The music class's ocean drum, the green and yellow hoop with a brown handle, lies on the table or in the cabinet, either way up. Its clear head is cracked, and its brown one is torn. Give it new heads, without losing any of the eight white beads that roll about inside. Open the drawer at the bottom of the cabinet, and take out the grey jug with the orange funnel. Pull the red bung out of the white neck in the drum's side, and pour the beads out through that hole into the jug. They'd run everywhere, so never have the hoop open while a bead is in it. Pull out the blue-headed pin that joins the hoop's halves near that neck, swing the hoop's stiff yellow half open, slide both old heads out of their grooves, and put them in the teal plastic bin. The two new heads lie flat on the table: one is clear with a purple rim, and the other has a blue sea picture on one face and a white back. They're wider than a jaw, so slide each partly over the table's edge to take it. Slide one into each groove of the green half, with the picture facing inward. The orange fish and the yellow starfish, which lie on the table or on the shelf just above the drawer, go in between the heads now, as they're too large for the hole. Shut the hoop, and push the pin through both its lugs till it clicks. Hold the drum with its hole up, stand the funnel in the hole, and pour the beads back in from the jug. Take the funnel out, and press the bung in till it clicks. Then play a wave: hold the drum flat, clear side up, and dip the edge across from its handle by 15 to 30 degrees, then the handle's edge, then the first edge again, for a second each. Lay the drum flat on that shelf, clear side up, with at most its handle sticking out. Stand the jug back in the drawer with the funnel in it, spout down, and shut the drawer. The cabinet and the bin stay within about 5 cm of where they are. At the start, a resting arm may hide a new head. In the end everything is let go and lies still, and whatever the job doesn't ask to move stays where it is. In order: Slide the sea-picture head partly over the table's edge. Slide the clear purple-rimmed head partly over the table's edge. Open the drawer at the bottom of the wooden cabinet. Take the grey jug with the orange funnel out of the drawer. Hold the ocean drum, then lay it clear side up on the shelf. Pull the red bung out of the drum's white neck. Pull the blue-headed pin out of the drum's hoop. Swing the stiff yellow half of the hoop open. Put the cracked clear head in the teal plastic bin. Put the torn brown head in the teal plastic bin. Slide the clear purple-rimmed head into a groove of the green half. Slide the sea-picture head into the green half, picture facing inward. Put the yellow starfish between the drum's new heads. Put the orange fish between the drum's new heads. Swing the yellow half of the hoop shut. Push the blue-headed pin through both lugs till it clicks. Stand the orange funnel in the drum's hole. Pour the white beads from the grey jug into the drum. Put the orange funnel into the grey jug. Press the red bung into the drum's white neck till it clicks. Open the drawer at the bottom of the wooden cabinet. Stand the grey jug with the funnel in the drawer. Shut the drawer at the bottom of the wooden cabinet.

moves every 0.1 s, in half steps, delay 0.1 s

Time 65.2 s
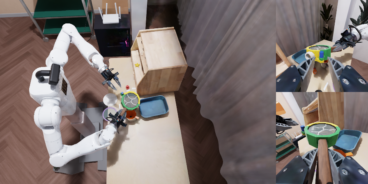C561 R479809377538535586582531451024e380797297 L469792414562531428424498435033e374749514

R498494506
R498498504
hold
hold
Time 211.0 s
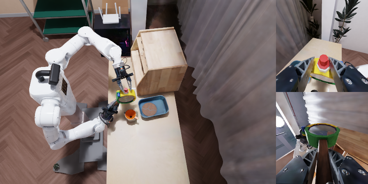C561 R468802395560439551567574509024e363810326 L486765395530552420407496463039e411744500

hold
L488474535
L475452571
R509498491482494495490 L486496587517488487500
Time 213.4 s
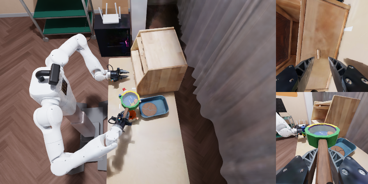C561 R485800372528542586595499470024e394776283 L486837477598517510486597479039e388766507

L502496502
hold
hold
hold
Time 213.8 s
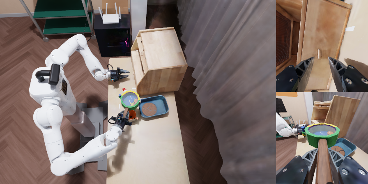C561 R485800371528542586595500469024e394776282 L486837478598516510486597479039e387766507

hold
hold
hold
hold
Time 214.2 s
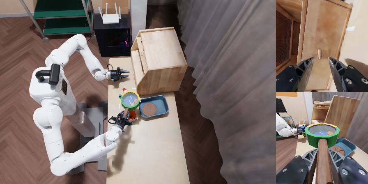C561 R485800371528542586595500469024e394776282 L486837478598516510486597479039e387766507

hold
hold
hold
hold
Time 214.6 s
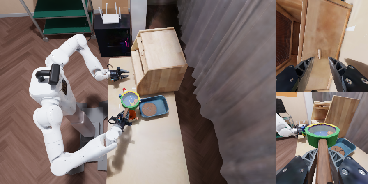C561 R485800371528542586595500469024e394776282 L486837478598516510486597479039e387766507

hold
hold
hold
hold
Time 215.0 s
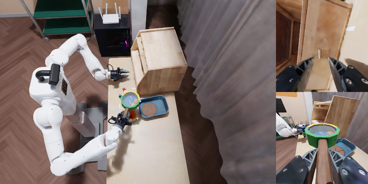C561 R485800371528542586595500469024e394776282 L486837478598516510486597479039e387766507

hold
hold
hold
hold
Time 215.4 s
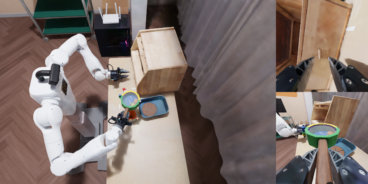C561 R485800371528542586595500469024e394776282 L486837478598516510486597479039e387766507

hold
hold
hold
hold
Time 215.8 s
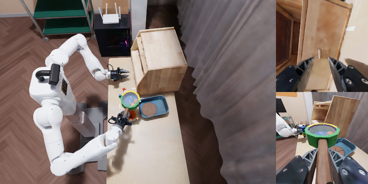C561 R485800371528542586595500469024e394776282 L486837478598516510486597479039e387766507

hold
hold
hold
hold
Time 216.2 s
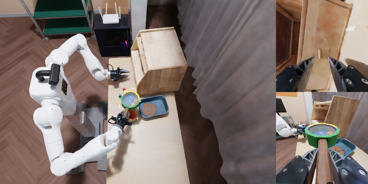C561 R485800371528542586595500469024e394776282 L486837478598516510486597479039e387766507

hold
hold
hold
hold
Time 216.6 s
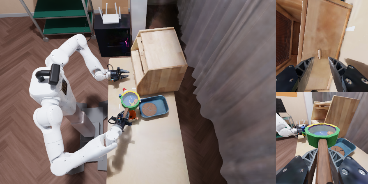C561 R485800371528542586595500469024e394776282 L486837478598516510486597479039e387766507

hold
hold
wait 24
R502502500480500507490 L500500500500500500485
R502504498459500513490 L500500500500500500485
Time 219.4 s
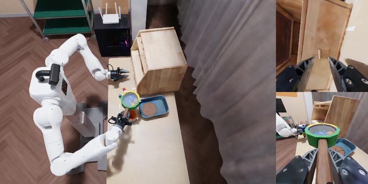C561 R485801371528548583595501468024e397775283 L486837478598516510486597479034e387766507

R500492502455498513490 L500500500500500500491
R500492504455496513490
R501492508474496506490
R503490508494498500490
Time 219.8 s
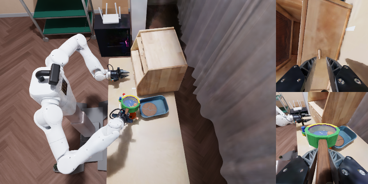C561 R485800371521572566595500470024e406771285 L486837478598516510486597479025e387766507

hold
hold
hold
hold
